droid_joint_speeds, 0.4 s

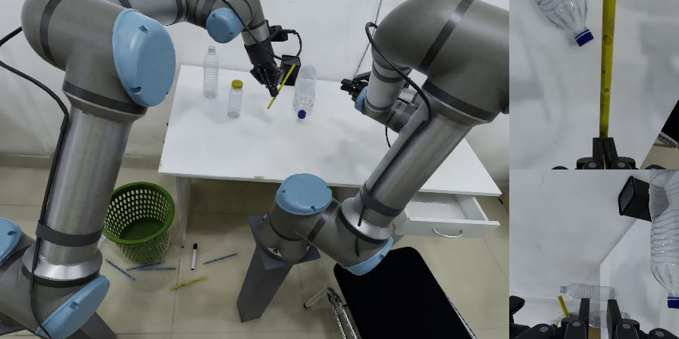R joints -144 -106 -125 -33 167 -4, 381 -613 943, 81 53 -24, -10 -27 -96, 18. L joints -130 -127 -66 -73 63 17, 412 -379 906, -25 -41 -88, -79 -43 43, 5. Camera -332 0 1478, 58 -29 -76, -28 -95 15

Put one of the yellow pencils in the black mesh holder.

[0.67, 0.49, -0.07, -0.03, -0.64, 0.05, 0.80, 0.00, 0.00, 0.00, 0.00, 0.00, 0.00, 1.00]
